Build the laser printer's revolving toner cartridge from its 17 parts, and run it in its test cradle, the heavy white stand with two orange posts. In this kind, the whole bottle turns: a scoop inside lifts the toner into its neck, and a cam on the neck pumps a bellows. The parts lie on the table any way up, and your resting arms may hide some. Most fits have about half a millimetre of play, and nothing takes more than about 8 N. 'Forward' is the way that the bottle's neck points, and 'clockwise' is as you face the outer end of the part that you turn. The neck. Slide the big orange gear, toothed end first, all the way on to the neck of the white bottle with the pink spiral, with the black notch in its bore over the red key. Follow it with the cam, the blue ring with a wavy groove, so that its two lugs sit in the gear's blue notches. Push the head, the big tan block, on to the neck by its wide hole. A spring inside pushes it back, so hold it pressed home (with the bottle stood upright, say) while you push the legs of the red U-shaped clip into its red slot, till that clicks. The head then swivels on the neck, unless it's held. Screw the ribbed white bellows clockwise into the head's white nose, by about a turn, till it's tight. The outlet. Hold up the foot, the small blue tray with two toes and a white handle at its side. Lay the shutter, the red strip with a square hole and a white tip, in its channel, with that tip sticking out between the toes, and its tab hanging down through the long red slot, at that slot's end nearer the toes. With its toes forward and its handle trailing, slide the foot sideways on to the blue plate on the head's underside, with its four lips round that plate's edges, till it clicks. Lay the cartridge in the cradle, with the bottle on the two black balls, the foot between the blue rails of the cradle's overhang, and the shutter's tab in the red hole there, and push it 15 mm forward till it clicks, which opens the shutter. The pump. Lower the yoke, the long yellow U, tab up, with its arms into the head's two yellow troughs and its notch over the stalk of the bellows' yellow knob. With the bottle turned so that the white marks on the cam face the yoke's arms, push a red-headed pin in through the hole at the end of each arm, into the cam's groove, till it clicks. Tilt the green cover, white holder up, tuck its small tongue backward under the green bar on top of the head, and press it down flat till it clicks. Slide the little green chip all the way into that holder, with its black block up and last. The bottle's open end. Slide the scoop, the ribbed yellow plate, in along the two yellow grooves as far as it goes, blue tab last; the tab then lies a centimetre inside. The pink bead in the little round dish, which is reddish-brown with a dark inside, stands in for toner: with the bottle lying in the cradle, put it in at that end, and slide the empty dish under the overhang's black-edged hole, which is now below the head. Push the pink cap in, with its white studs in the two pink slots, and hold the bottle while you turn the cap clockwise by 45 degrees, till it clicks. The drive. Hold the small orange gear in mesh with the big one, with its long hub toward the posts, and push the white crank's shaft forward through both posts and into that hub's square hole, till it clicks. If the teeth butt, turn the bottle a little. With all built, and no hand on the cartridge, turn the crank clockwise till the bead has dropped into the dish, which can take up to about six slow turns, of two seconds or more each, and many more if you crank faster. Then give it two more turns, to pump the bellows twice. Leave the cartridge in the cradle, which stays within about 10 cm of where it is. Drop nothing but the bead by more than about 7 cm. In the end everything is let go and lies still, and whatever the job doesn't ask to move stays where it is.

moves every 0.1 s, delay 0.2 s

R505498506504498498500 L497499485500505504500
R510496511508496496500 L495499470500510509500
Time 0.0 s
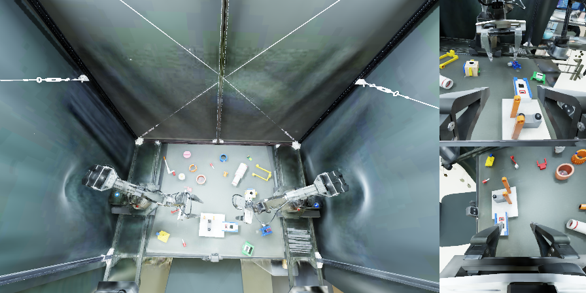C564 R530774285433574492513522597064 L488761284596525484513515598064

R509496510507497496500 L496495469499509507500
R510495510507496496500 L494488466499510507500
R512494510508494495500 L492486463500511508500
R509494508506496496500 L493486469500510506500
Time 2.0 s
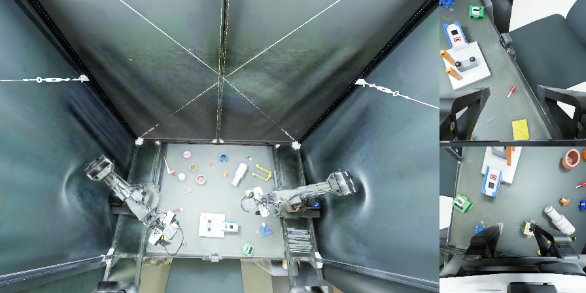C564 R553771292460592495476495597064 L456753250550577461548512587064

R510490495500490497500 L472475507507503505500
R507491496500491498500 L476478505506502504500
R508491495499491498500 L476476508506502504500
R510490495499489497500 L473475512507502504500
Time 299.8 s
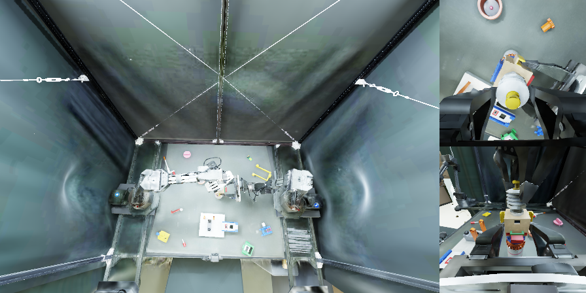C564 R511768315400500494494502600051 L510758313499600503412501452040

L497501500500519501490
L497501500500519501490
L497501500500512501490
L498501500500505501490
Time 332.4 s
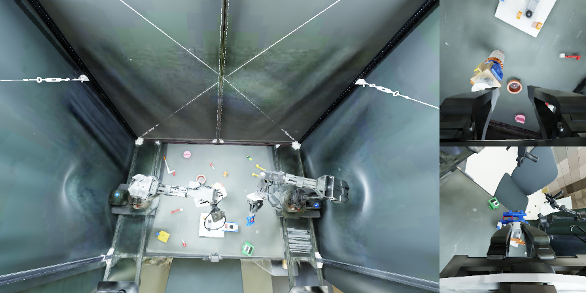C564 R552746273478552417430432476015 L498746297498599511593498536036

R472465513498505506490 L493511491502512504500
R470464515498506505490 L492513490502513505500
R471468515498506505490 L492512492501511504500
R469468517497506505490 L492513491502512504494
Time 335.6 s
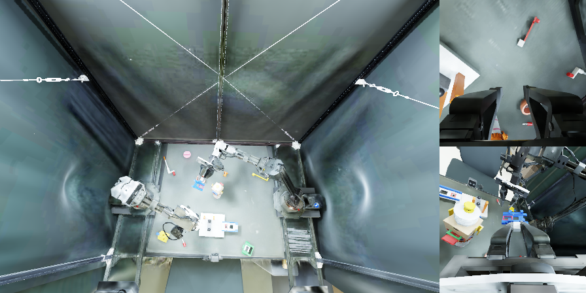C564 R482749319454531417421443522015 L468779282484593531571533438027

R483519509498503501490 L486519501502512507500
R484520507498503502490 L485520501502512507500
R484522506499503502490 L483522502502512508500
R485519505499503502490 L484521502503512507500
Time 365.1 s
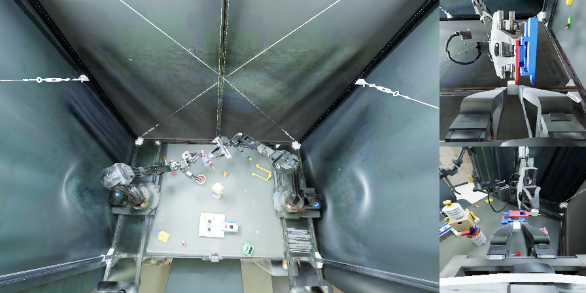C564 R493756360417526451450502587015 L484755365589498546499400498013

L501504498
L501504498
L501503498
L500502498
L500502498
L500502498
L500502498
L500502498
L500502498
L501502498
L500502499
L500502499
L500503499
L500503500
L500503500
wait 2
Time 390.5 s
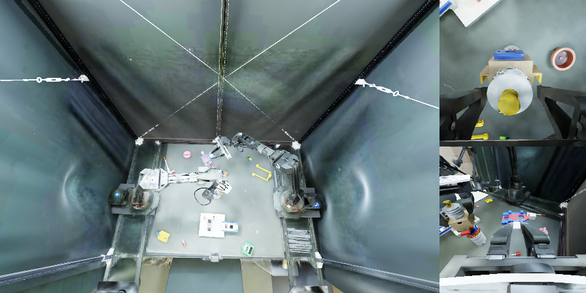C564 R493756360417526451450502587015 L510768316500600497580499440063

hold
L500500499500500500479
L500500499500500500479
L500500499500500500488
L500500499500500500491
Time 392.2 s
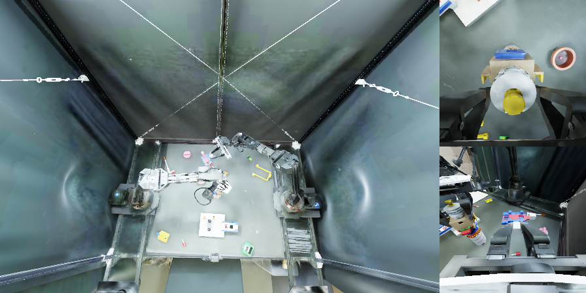C564 R493756360417526451450502587015 L510768316500600498581499441052

L497500502500479500490
L497500501500479500490
L498500501500479500490
L498500501500478499490
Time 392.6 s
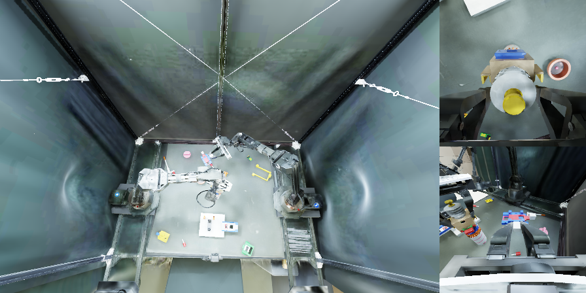C564 R493756360417526451450502587015 L509768317500600498593499462052

L498499501500478499490
L497499500500479499490
L497500500500479500490
L497500500500479500490
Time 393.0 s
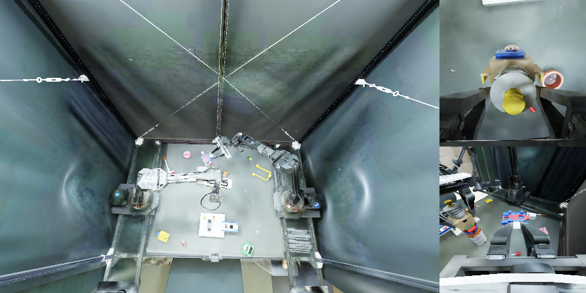C564 R493756360417526451450502587015 L508768317501600498599499489052

L498499500500479499490
L498499499500478499490
L498499499500478499490
L498500498500479499490
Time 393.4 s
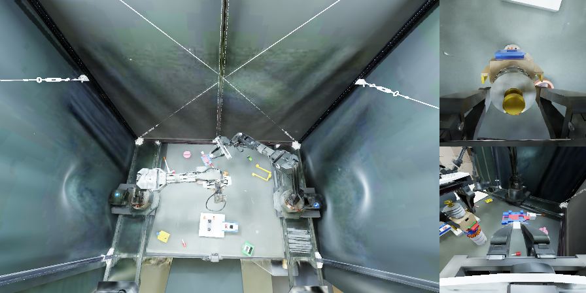C564 R493756360417526451450502587015 L507768317502600498599499516052

L498500498500479499490
L499499498500487499490
L501500499500495500490
hold
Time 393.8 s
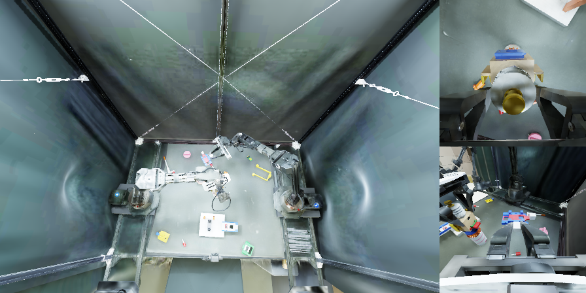C564 R493756360417526451450502587015 L506768317503600499591498541052

hold
L502500500
L502500500
L502500500
L502500500
L502500500
L502500500
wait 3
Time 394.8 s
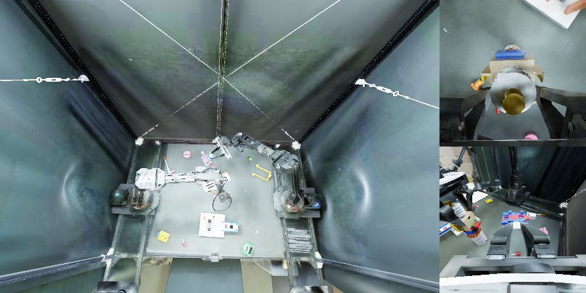C564 R493756360417526451450502587015 L506768317503600499590498544052

hold
L501500499500500499514
L501500499500500500512
L501500499500500500509
hold
L498502499
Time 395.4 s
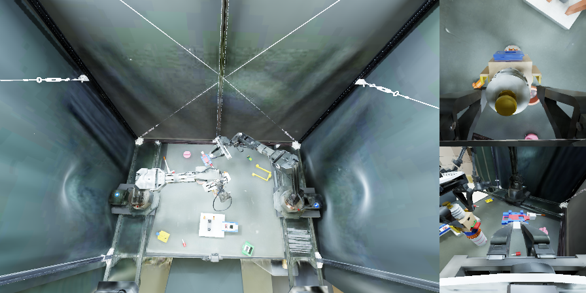C564 R493756360417526451450502587015 L507768317504600499590497544062

L498502499
L498502499
L498502499
L498502499
L498502499
L498502499
L499502499
L499502499
L498502499
L499502499
L499502499
L498502499
L499502499
L499502499
L498502499
L498502499
L499502499
L499502499
L498502499
L499502499
L499502499
L498502499
L499502499
L499502499
L498502499
L498502499
R512500496499504500490 L499487499
R525503494500508500490 L499472499
R526499495500508500490 L499471499
R530499495500510500490 L499469499
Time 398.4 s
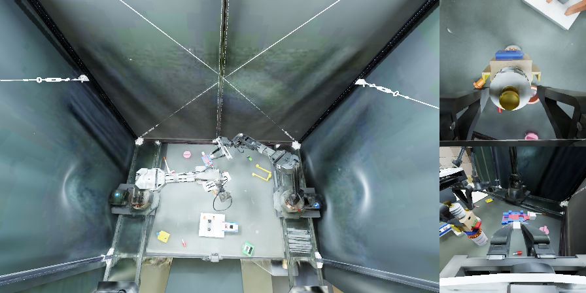C564 R495757359416526453452503588015 L507765317504600499590497544063

R535501492500511501490 L499465499500500499500
R531501492500509501490 L499471498
R530501493499509500490 L496471498498500497500
R531503492499510500490 L493468497498500495500
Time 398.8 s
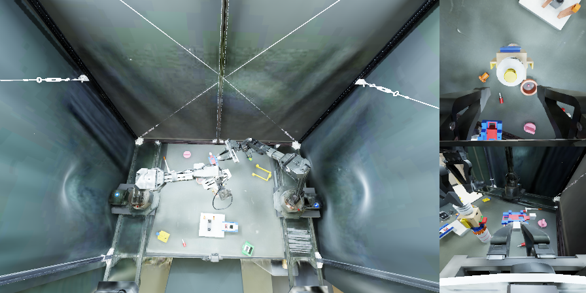C564 R506757358411526463463502593015 L506752317505600500590496544063

R531504492499510500490 L492464498498500493500
R535504492499511500490 L488459498492500491500
R538504491499512500490 L486460498487499491500
R531504493499510500490 L487469501488499493500
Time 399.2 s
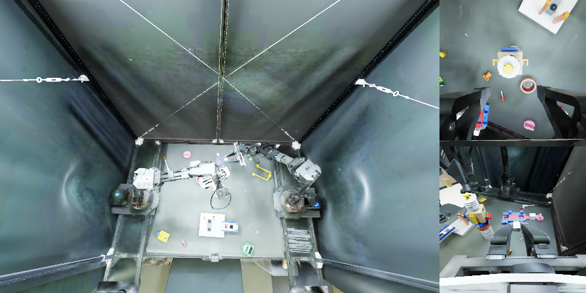C564 R517757356407526474474502596015 L505742316510599496589493544063

R529506492499513500490 L490479500485500495500
R531507489499517500490 L492485496481502496500
R526507487499519500490 L494489497478503497500
R520508488498520499490 L495491498477503498500
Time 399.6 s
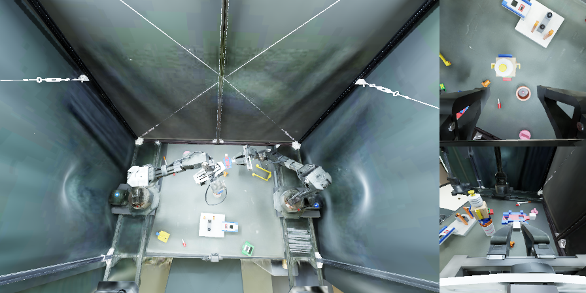C564 R529757354404525489489501599015 L501733315517596480588494546063

R511508488497519499490 L497495499477503498500
R504508487497518499490 L500499499477504498500
R501508488498515498490 L502503501476504498500
R501508489497514498490 L503506504476504499500
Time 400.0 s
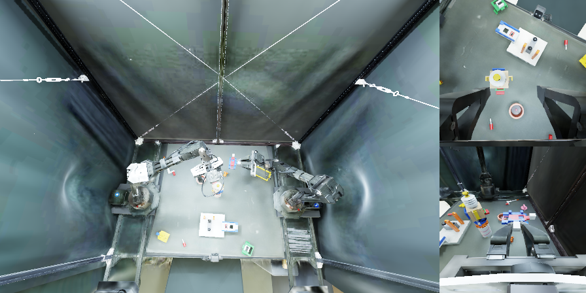C564 R536757352404523514514500599015 L499729314520587455590503544063

R502508491497512498490 L504506506475504498500
R501509491497511498490 L504507508475504497500
R501510492497509498490 L504506510475503496500
R500510491497508499490 L504506512476502495500
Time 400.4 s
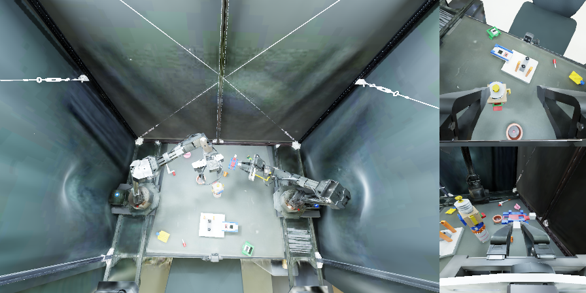C564 R537756350408523531532500595015 L501728315520571433592510538063

R501509492497508499490 L504507515476501494500
R500510492497507498490 L504507517476500493500
R500510493497506498490 L504508519476500492500
R500510493498506498490 L505509520476499492500
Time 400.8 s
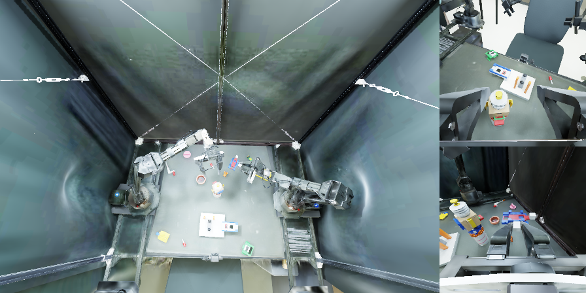C564 R538756349412523541542501591015 L502729320523549416594512533063

R500509493498506498490 L505512522477498491500
R500509493498506498490 L504513524477496490500
R500508493498507499490 L503517525478495489500
R500508493499507499490 L503520526478494489500
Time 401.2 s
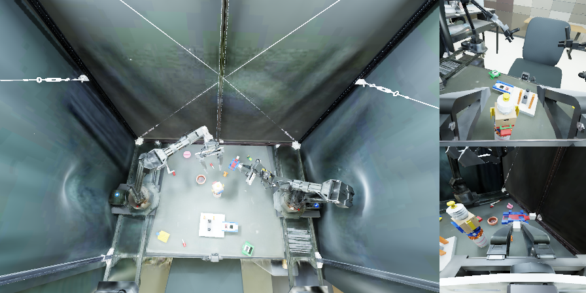C564 R539756348416523548550502587015 L504731327528524407595510531063

R500508493499508499490 L503527525479492489500
R500508493499509498490 L502532523479491489500
R500508493499508498490 L500538515482491491500
R499506493499508498490 L499541509485491492500
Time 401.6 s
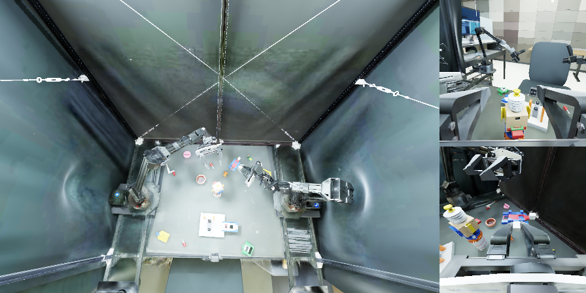C564 R540757347421523556559503581015 L505739335536497407593504536063

R497504495500508499490 L499539505488492494500
R496503494501508499490 L498539497490494496500
R496502493501509498490 L495539491493495498500
R496502493501509498490 L495537489494496498500
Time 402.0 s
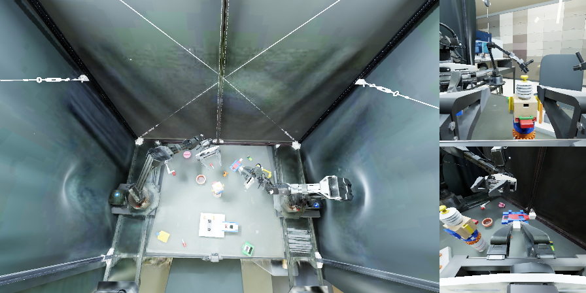C564 R541758345428525565568505574015 L505752338542479412590500543063

R496501494501506499490 L496526491495498499500
R496502494502505499490 L495521489496499500500
R496501494502504499490 L495518486
R495501494502504498490 L495518485
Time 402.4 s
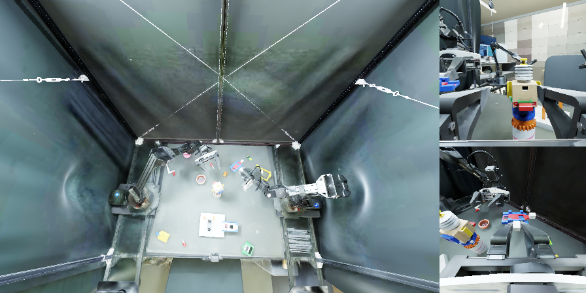C564 R542758344436526572576505565015 L504762336545474415588499547063

R495501494502503498490 L495516486
R495501495502502498490 L495514488
R494501494502501499490 L496512490
R495501495502501499490 L496511491
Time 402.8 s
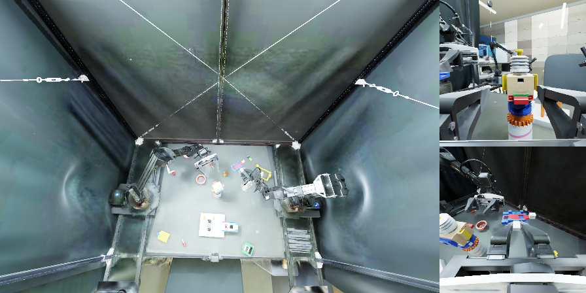C564 R543759343441527576580505560015 L503766333545473415588499547063

R494501494502501498490 L496511491
R494500495 L496511490
R494501495502500499490 L496510491
R494501495 L497508493
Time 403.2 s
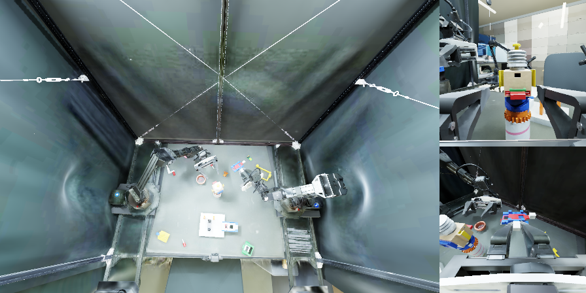C564 R543759343444527579582505557015 L502769331545473415588499547063

R494500495 L497506494
R494500496 L497505496
R494501496502498499490 L497504496
R494501496502498499490 L497504496
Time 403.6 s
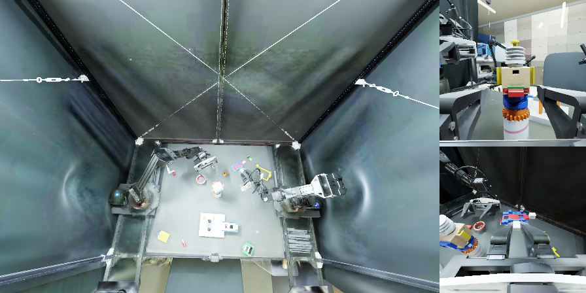C564 R543759343446527579583504556015 L502770330545473415588499547063

R494500496502498499490 L497504496
R494500495502498499490 L497504496
R494500495502498499490 L497503496
R493500496502498499490 L497503496
R493501496502497499490 L497503496
R493501496502497499490 L498503497
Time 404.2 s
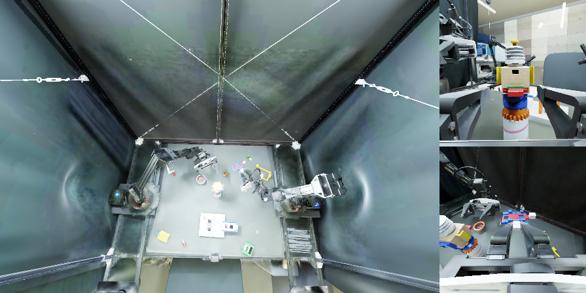C564 R543759343446527580583504555015 L502770330545473415588499547063

R494501496502498498490 L498503497
R494501496502498499490 L498502497
R494501496502498499490 L498502497
R494500496502498499490 L498502497
R494500496502498499490 L498502497
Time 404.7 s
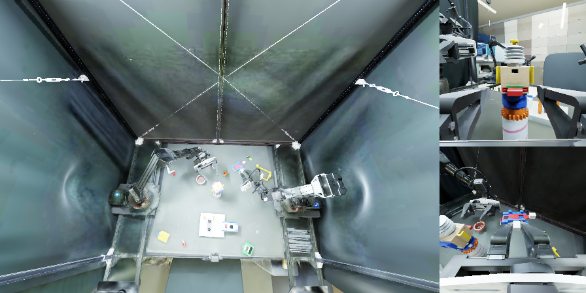C564 R543759343446527580583504555015 L502771329546473415588500547063

R494501496502498499490 L499502498
R494501496502497499490 L499502498
R494501496502497499490
R494500496502497499490
R494500496502498499490
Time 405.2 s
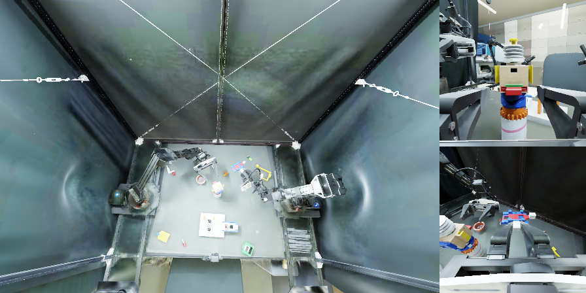C564 R543759343446527580583504555015 L502771329546473415588500547063

R494500496502498499490
R495501497502498499490
R494501496502498499490
R494500496502497499490
R494501496502498499490
R494500496502497499490
R494501496502498499490 L503497490
R494500496502497499490 L506495482
R494501496502498499490 L506494482
R494500496502498499490 L506491483
R494501496502498499490 L506489488
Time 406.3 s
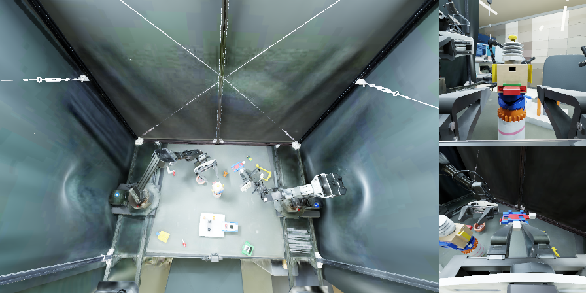C564 R543759343446527580583504555015 L502772325546472416588502547063

R494500496502498499490 L506488489
R494501496502497499490 L504489491
R494501496502497499490 L504490493
R494500496502497499490 L504491494
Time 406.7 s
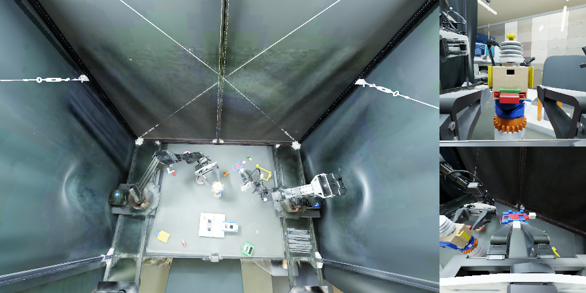C564 R543759343446527580583504555015 L504771320546472416588502547063

R494501496502498499490 L504491494
R495501496502498499490 L504491492
R495501497502498499490 L504491492
R495501497502498499490 L503491495
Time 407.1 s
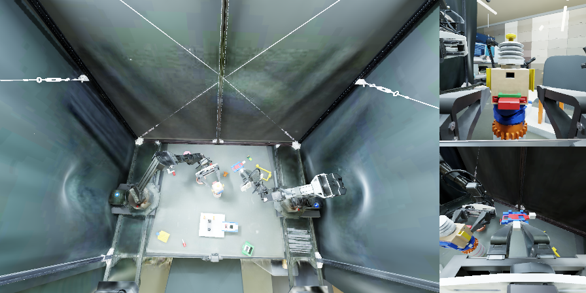C564 R543759343446527580583504555015 L505770318546472416588502547063

R494501496502498499490 L502492498
R494501496502498499490 L501492501
R494501496502497499490 L501492501
R494501496502498499490 L500492500
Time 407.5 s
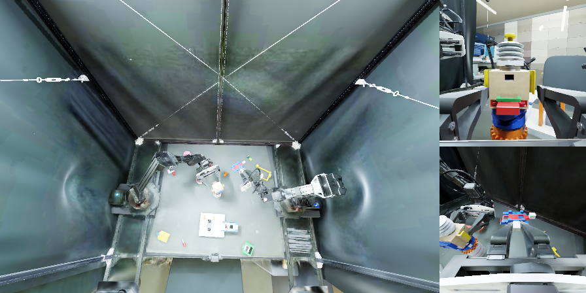C564 R543759343446527580583504555015 L506770316546472416588502547063

R494501496502498499490 L501493500
R495501496502498499490 L501493500
R495501496502498499490 L500493501
R495501496502498499490 L500493501
R494501496502497499490 L500493501
R494501496502497499490 L500493501
R494501496502497499490 L500493501
R495501496 L501494500
R495501497 L501496500
R496501497 L500498500
R496502497
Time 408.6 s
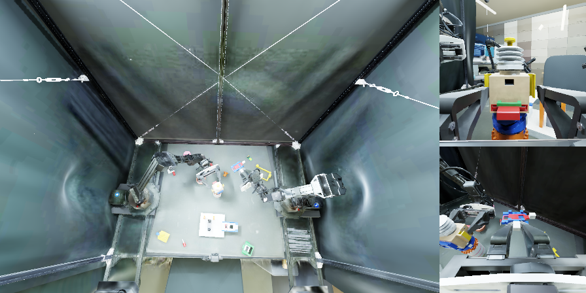C564 R543758343445526580583503556015 L506768316545472415588501547063

R496502497
R497502497
R497501497
R497501497
R497501497
R497501497
R497501497
R497502498
R498502498
hold
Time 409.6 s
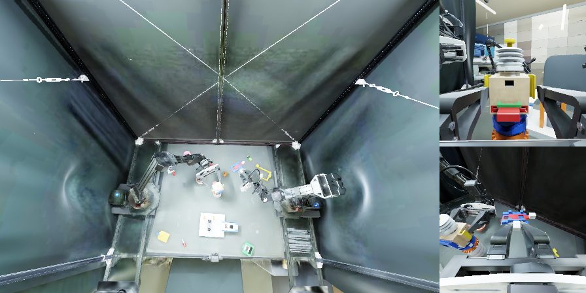C564 R542758342445526579582503557015 L506768316545472415588501547063

hold
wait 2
L501500501500500500477
L500499501500500500477
L500500500501500500487
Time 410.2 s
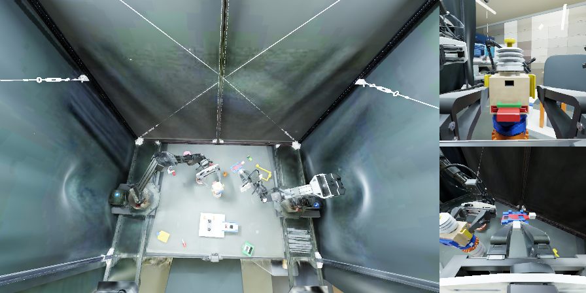C564 R542759342444526579582502557015 L506768316545472415588501547058

L500501500500500500488
L500500500500500500488
L500501500500500500488
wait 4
R499500500 L500491500
R498500499 L500481500
R498500498 L500472500
R497499497500499500490 L499467499
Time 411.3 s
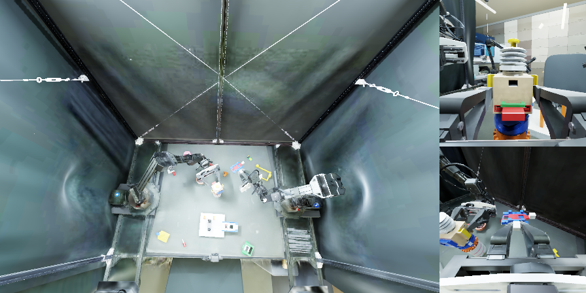C564 R542759342444526579582502557015 L506767316546473415588500547052

R497498498 L497462494500502502490
R497498498 L495458488501503503490
R496498498499499501490 L495465488501503503490
R496499498 L492469482503506507490
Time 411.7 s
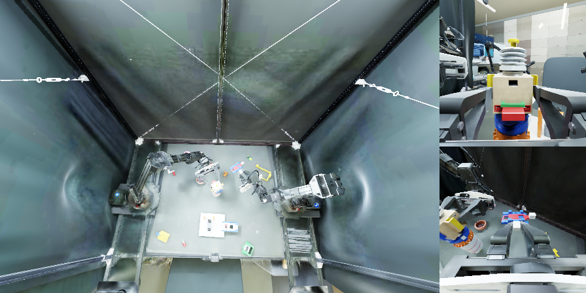C564 R541759341444526579582501558015 L506757316545475414589502546052

R496499497500498500490 L489471478505509512490
R496498497 L488473476507511515490
R496498497 L489478478508510516490
R496499496500498501490 L491483483510509516490
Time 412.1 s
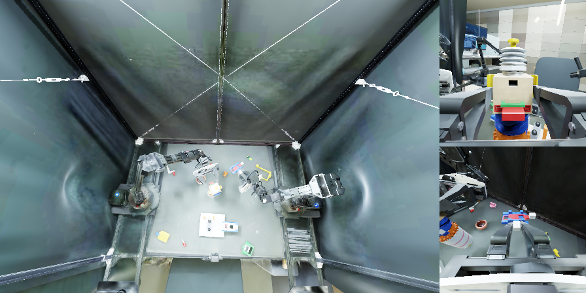C564 R541759341443526578581501559015 L502748309541484410591511540052

R495499497 L492485487511507516490
R496499497 L493488490511505516490
R496499497499498500490 L494490492512504516490
R496498497 L496492495512502516490
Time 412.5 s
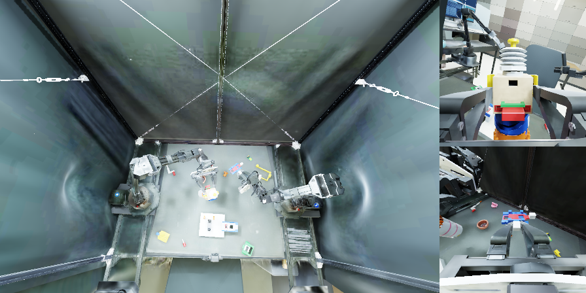C564 R540759340442526577580502560015 L498744303533503406590529532052

R496498497 L497492497513501515490
R496497497500498501490 L498493499513499515490
R496497497 L499493501513498515490
R495497497 L500494503513496514490
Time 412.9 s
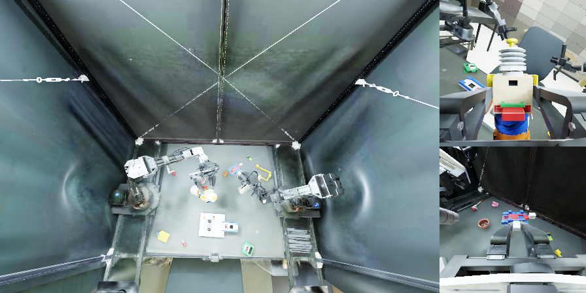C564 R539760339441526576579502561015 L495744301527524407583544535052

R496498497 L501494505514495514490
R496498497500498501490 L502493507514493513490
R496498496 L502493508514492513490
R496499497 L504493511514490512490
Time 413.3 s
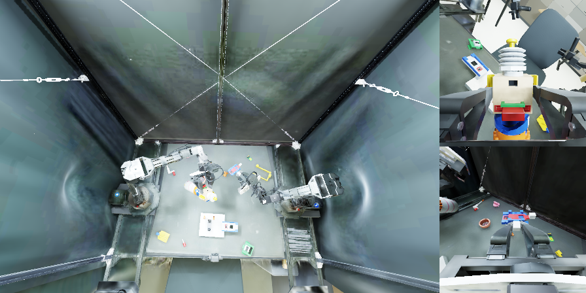C564 R538760338440526576578501562015 L494744303524545414570554547052

R496500497500498500490 L505493512514489511490
R496499497 L506491514513488510490
R496499497 L506491515513487510490
R496499497499499501490 L507490517513486509490
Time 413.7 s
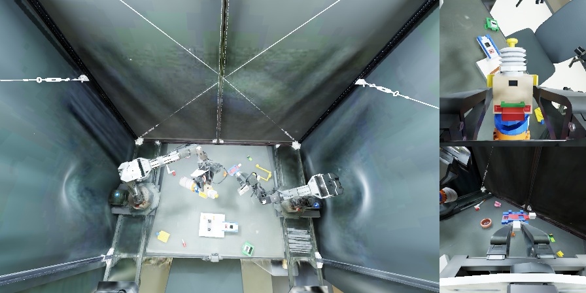C564 R537760338439526575577501563015 L494745307524563426553556564052

R496498496 L508490517513485508490
R496498497500498501490 L510489518513484506490
R495498497 L510488519513483505490
R496499497 L511487521513483504490
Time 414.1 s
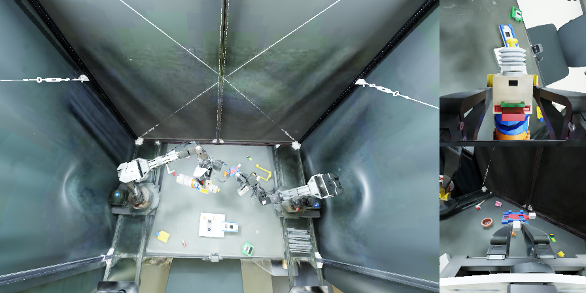C564 R537760337438526574577501564015 L494744313525576441532551580052

R496499497499498501490 L510486521512482504490
R496498497 L511486521512481503490
R496498497 L512485522512481502490
R496498497 L512484523511481501490
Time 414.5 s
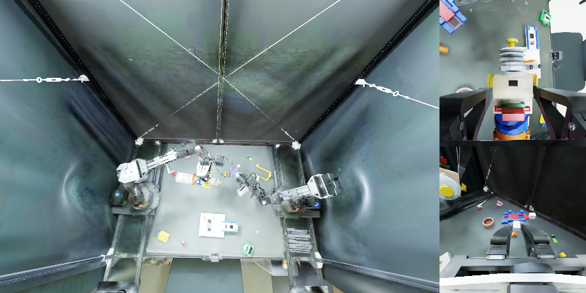C564 R536760336436526573576501566015 L496742321528586458509541591052

R496498497500498501490 L513484523511481500490
R496498497 L514486524511480500490
R496498497 L515487524511479499490
R497499497 L516489525510479499490
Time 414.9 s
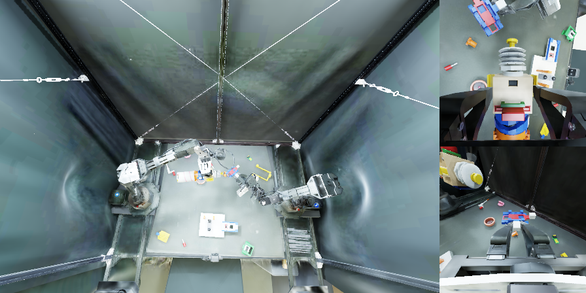C564 R535760335435526572575502567015 L498738329532592477485529595052

R496499497499499501490 L517491526509479499490
R496498498 L518495527509479499490
R496498498500498501490 L519497527509479499490
R496497497 L521502528509479499490
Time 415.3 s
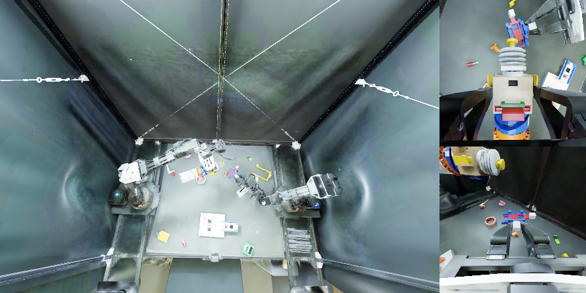C564 R534761335435526571574501567015 L500735337534594496461518590052

R496498498 L523507528509479500490
R496499498 L523516526507482501490
R496498497499499501490 L522521521505486502490
R496497497 L520522517504490502490
